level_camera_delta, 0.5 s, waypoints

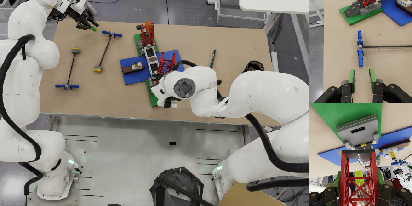R 62 933 600, -15 76 63, -99 -16 -5, 57. L -298 997 951, 74 64 -19, -25 0 -97, 27. Camera 1051, 2 90 44, 100 -2 0

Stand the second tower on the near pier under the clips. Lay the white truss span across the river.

R491517490514487491460 L503496501500500500501
